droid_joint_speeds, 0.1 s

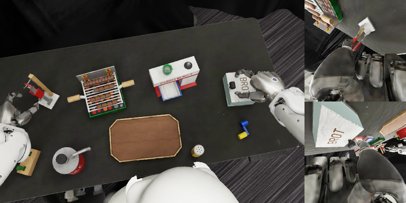R joints 78 -70 -20 80 -82 -15 11, 514 -315 107, 25 48 -84, -97 12 -22, 52, tips -47 -71 202, -43 -131 202, -17 -80 100, 3 -81 93, 21 -87 83. L joints 71 -72 -20 82 -43 -31 -12, 511 467 125, 54 -35 -77, 55 84 0, 58, tips -41 70 201, -41 141 201, -12 80 100, 8 81 93, 26 87 83. Camera 179 44 1070, 30 -3 -95, -9 -100 0

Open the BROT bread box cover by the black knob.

[-0.13, 0.19, -0.02, -0.16, 0.04, -0.14, -0.02, 0.42, 0.000, 0.000, 0.000, 0.000, 0.000, 0.000, 0.000, 0.000, 0.000, 0.000, 0.000, 0.000, 0.000, 0.000, 0.000, 0.00, 0.00, 0.00, 0.00, 0.00, 0.00, 0.00, 0.40, 0.000, 0.000, 0.000, 0.000, 0.000, 0.000, 0.000, 0.000, 0.000, 0.000, 0.000, 0.000, 0.000, 0.000, 0.000]
